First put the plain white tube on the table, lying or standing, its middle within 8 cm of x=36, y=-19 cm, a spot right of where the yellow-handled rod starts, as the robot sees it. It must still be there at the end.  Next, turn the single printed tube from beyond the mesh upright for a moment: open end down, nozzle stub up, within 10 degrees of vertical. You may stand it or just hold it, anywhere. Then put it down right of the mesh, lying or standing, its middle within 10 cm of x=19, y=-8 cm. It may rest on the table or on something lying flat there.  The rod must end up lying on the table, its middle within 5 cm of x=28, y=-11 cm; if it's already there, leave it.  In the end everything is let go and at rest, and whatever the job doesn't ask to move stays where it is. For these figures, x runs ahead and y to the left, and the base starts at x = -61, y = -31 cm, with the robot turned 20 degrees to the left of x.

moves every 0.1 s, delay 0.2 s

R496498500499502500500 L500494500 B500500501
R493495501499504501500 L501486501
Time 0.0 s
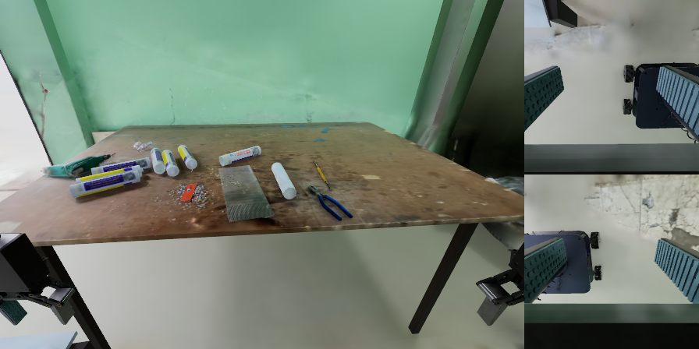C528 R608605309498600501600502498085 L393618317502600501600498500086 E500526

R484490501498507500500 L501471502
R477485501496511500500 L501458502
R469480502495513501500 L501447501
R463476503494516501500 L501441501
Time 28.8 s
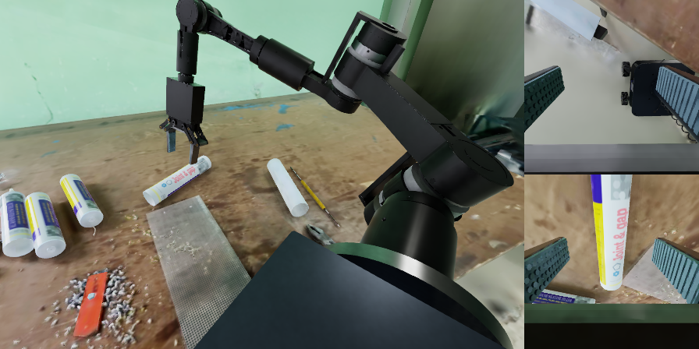C536 R442586385479597486583510446081 L372574198500600502561498579086 E448535

R499504499
R498508498501500501500
R496516496
R494523496
R494526496
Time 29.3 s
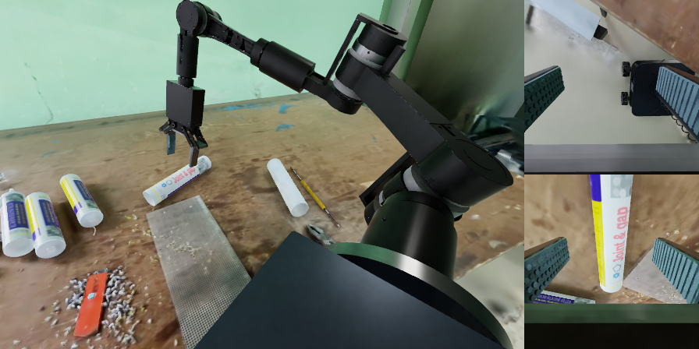C536 R441590384478597486583511445081 L372574198500600502561498579086 E448535

R494527496
R496522497
R497516498
R498510499
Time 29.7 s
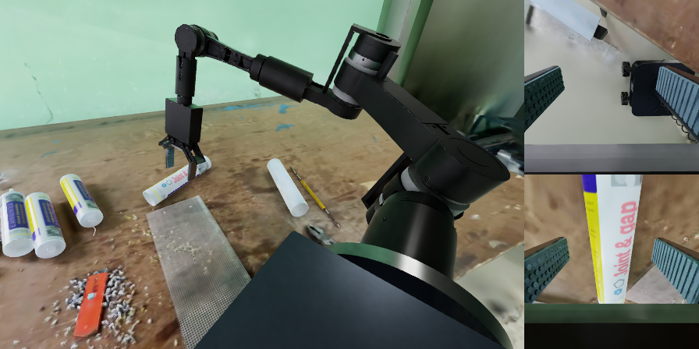C536 R439600383478597486583511446081 L372574198500600502561498579086 E448535

R499505500
R500502500500501500460
R500501500500501500460
R500500500500500500460
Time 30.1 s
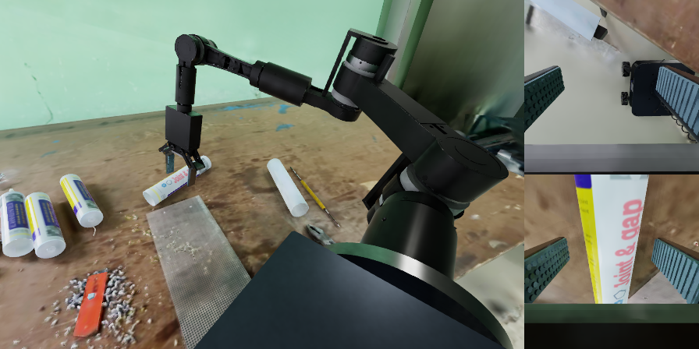C536 R438603382478597486583511445073 L372574198500600502561498579086 E448535

R500500500500500500460
R500500500500500500460
R500500500500500500460
R500501500500500500460
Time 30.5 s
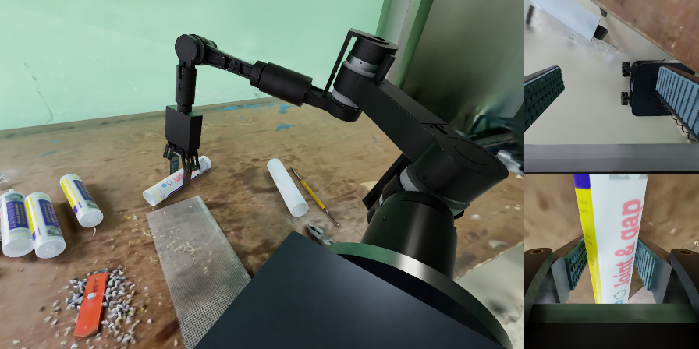C536 R438603382478597486583511445044 L372574198500600502561498579086 E448535

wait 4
R500494500
R500489500
R501481500502499499490
R502474500505498498490
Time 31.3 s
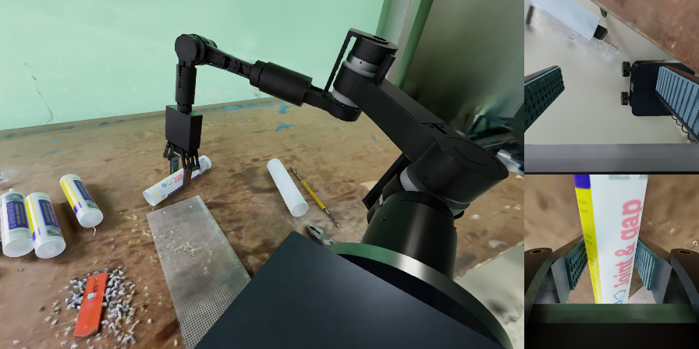C536 R439601382478597486583511445044 L372574198500600502561498579086 E448535

R504471500511497497490
R506471500515496495490
R507475500518495494490
R509479500521494493490
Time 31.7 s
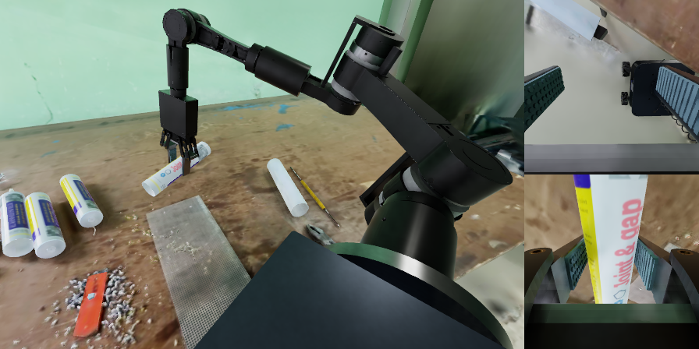C536 R441590383484599500585514450044 L372574198500600502561498579086 E448535

R509480500522493492490
R509480500522493492490
R509480500522494492490
R509480500522494492490
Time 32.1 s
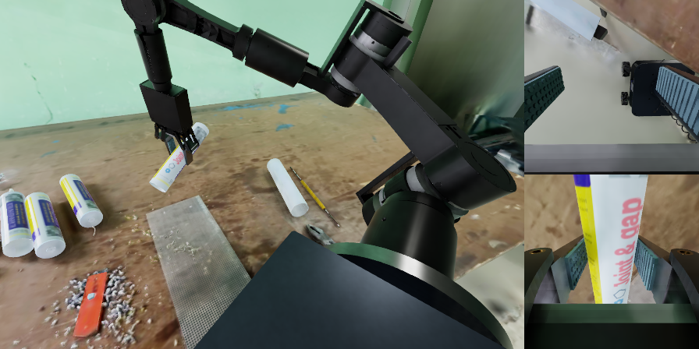C536 R445581383493595531591518464044 L372574198500600502561498579086 E448535

R509480499522494492490
R508480500522494492490
R508480500522494492490
R509480499522494493490
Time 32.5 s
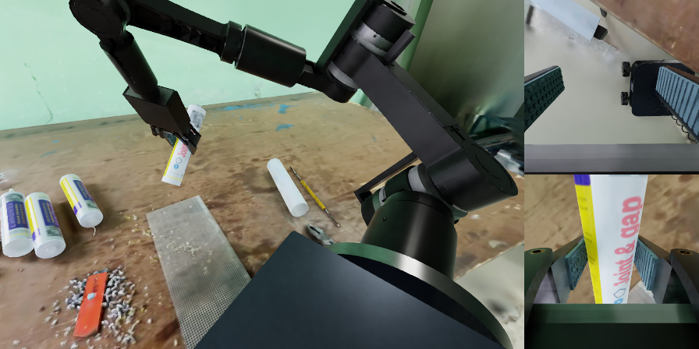C536 R449573384499580560596517478044 L372574198500600502561498579086 E448535

R509480499522493493490
R509480500522494492490
R508480500521494492490
R508481499521494492490
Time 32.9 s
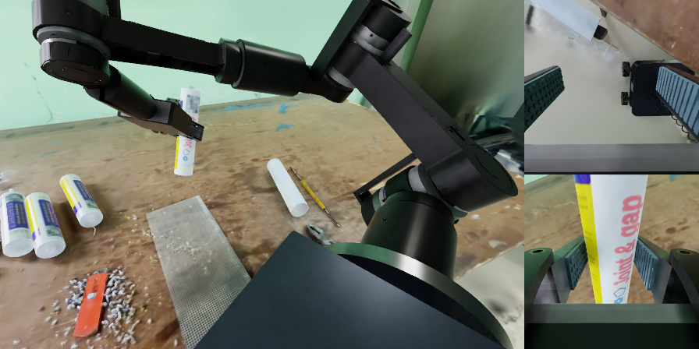C536 R453563384500555584599512492044 L372574198500600502561498579086 E448535

R508484499519495493490
R506486498516496494490
R504490499511497496490
R503495500506498498490
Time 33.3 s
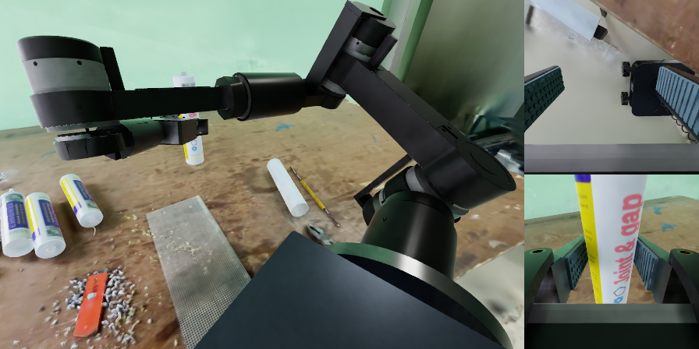C536 R456555383497529596600502502044 L372574198500600502561498579086 E448535

R501498500
hold
hold
hold
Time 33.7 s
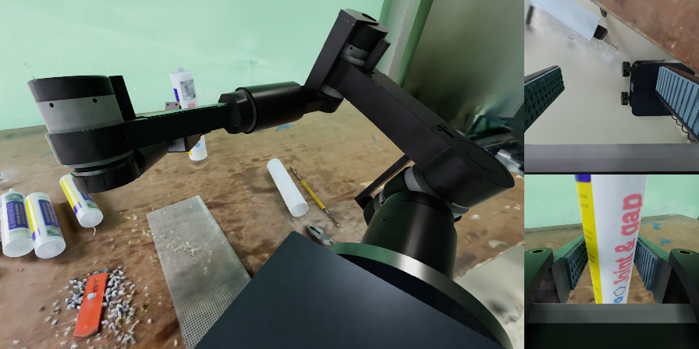C536 R456554383496524597600500504044 L372574198500600502561498579086 E448535

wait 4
R503502497497499500490
R505504494495499499490
R511508486489497497490
R516513479483496495490
R521515474480495494490
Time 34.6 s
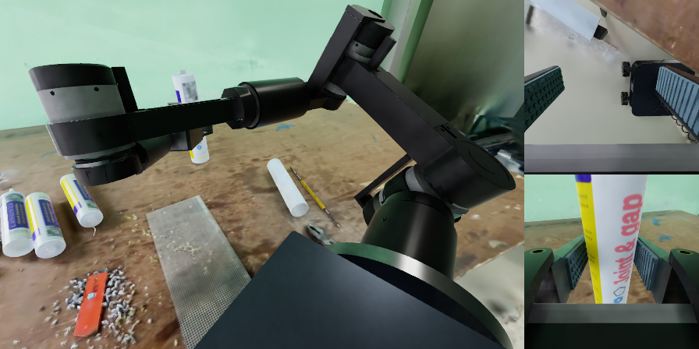C536 R459557380494534594600497507044 L372574198500600502561498579086 E448535

R523517471477494494490
R524517470476494494490
R524517470476494494490
R524517470476494494490
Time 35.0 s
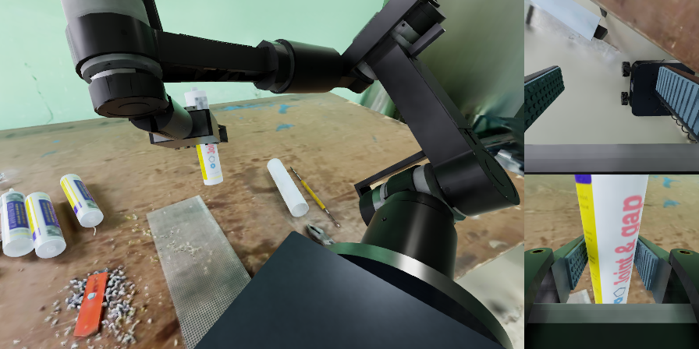C536 R468564369492560580598491516044 L372574198500600502561498579086 E448535

R524518469476495494490
R524518469476495494490
R524518469475494494490
R524518469475494494490
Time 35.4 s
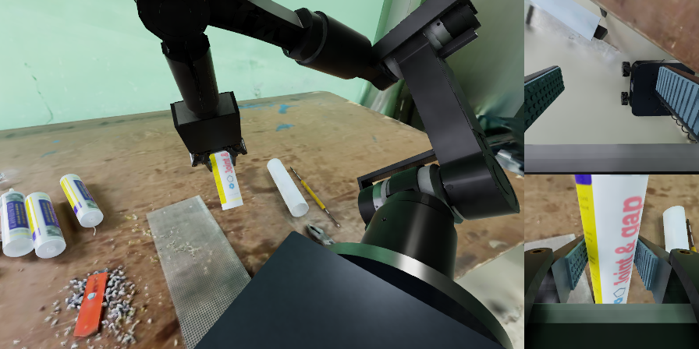C536 R480573354495587549595489530044 L372574198500600502561498579086 E448535

R524518469476495493490
R524518469476494493490
R524517469475494494490
R522518471477495494490
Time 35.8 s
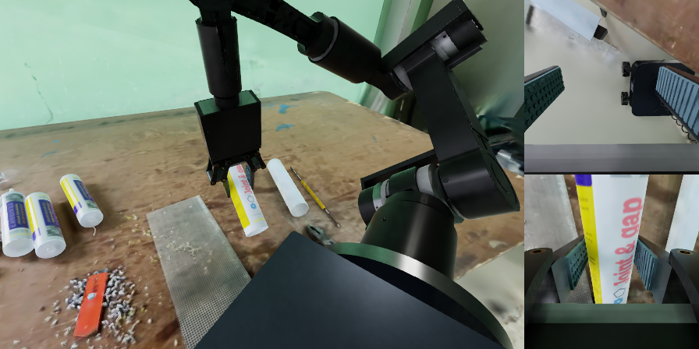C536 R489580343501598518591491541044 L372574198500600502561498579086 E448535

R521519474479496494490
R516523481485497495490
R510527487490498497490
R505528493495499499490
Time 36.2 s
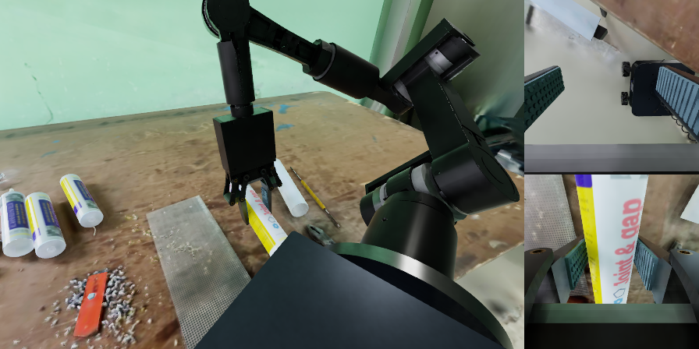C536 R499589330511598484587498550044 L372574198500600502561498579086 E448535

R501527498
R500521500
R501515500
R500509500
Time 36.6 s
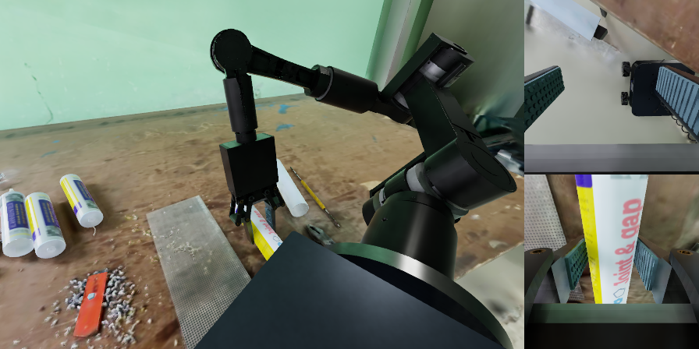C536 R500599328512597480586500551044 L372574198500600502561498579086 E448535

R500504500
R500502500500500500523
R500501500500500500523
R500500500500500500521
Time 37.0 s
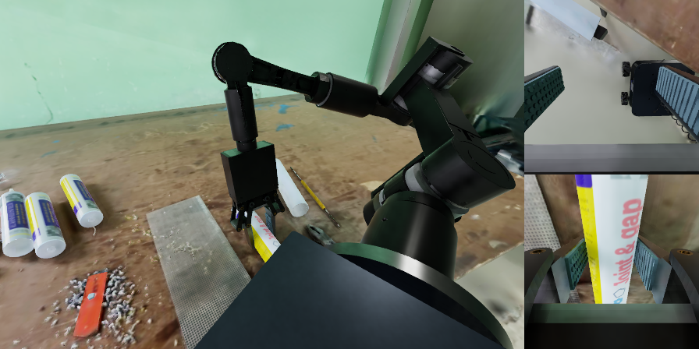C536 R500602328512597480586500551044 L372574198500600502561498579086 E448535

R500500500500500500509
hold
hold
hold
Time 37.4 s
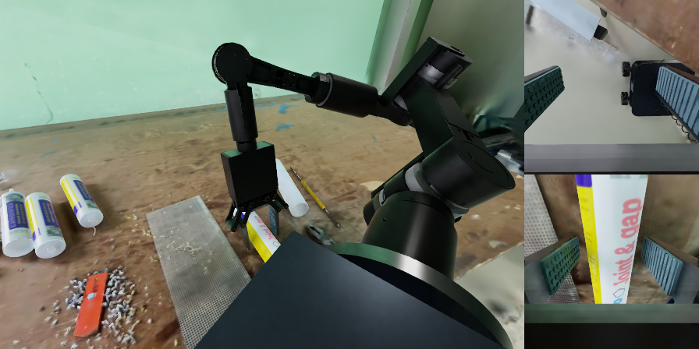C536 R500602328512597480586500551064 L372574198500600502561498579086 E448535

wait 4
R499494501
R499488502
R499477507
R498467511
R505469520501501500496
R513474527502502501500
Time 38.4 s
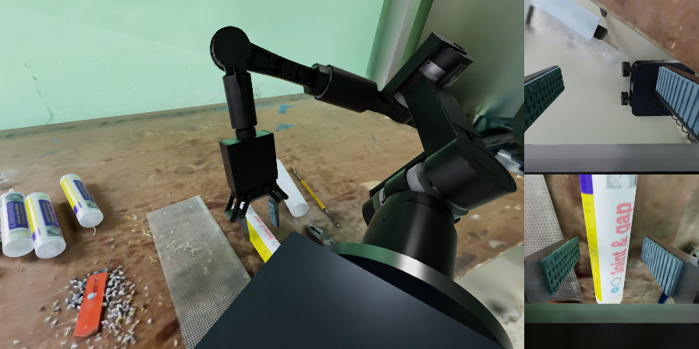C536 R500595330512597480586499551064 L372574198500600502561498579086 E448535

R523486536502504501488
R530496542502505501491
R533500545503506502487
R535502546503506502493
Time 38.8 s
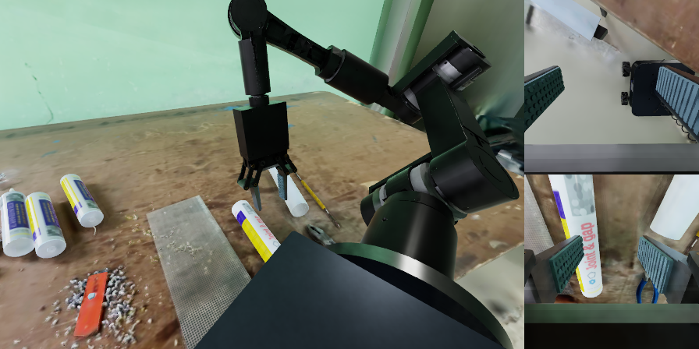C536 R509586346511598482588499547051 L372574198500600502561498579086 E448535

R536502545503506501486
R535502545503506501491
R531502540503506501488
R527502535502505501495
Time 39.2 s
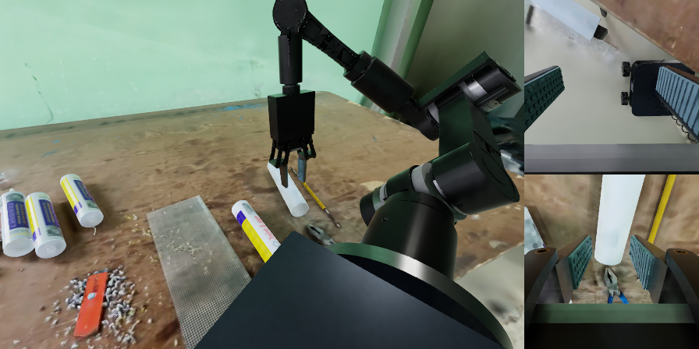C536 R524587366507599486591499541034 L372574198500600502561498579086 E448535

R518501523501503501495
R511500514
R505500506
hold
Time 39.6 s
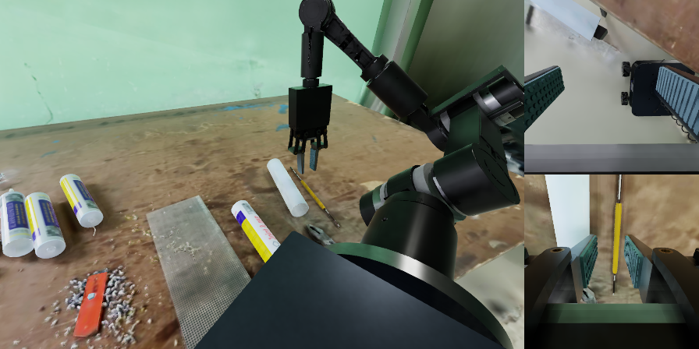C536 R532588377506599488593499537028 L372574198500600502561498579086 E448535

hold
hold
R502502498501502500500
R503503495
R504509493500501501506
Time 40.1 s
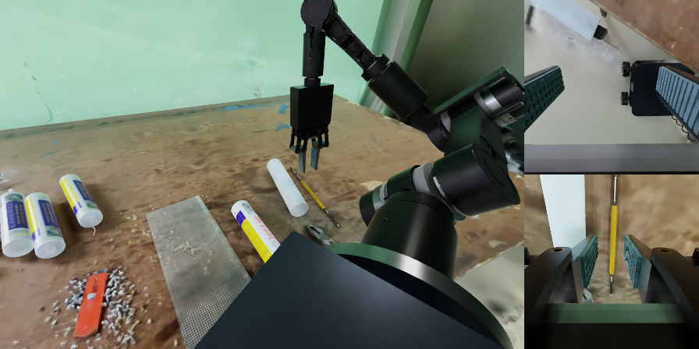C536 R533588377505599489593499536028 L372574198500600502561498579086 E448535

R505515492500502501506
R504520493500502500507
R503525494500501500505
R503525496
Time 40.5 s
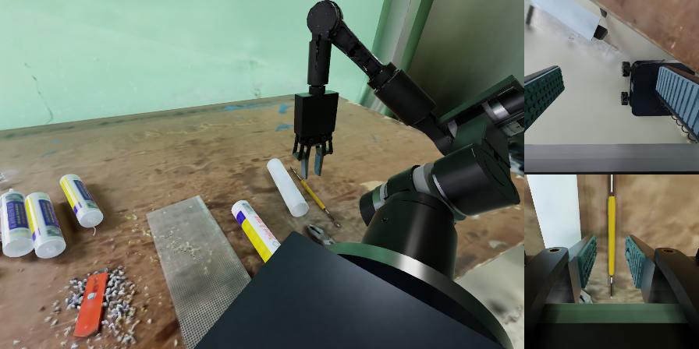C536 R534592375504599489594500534032 L372574198500600502561498579086 E448535

R502522497
R501517498
R501512499
R500507499
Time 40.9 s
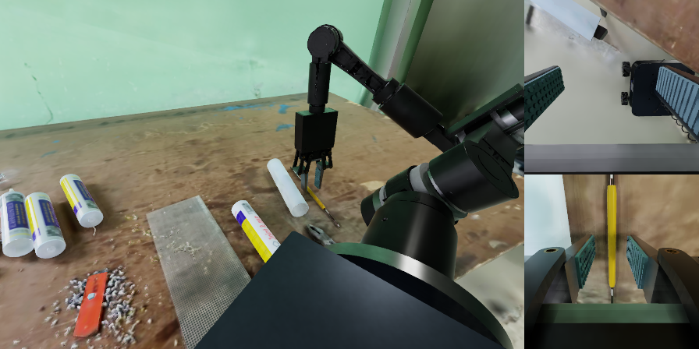C536 R535603373504599489594500533034 L372574198500600502561498579086 E448535

R500504500
R500502500500500500466
R500501500500500500466
R500500500500500500478
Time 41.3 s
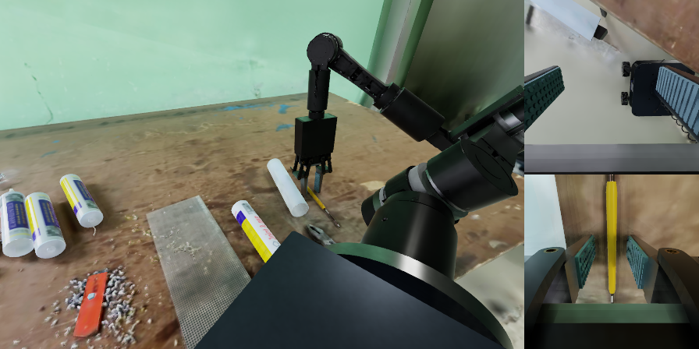C536 R535605373504599489594500533022 L372574198500600502561498579086 E448535

R500500500500500500491
R500500500500500500491
R500500500500500500491
R500495500
R500490500
R500479500
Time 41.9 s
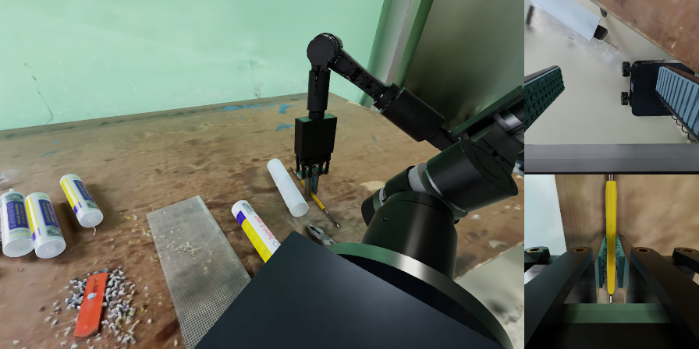C536 R535604373505599489594499533009 L372574198500600502561498579086 E448535

R500469500
R499465500
R499465500
R500475500
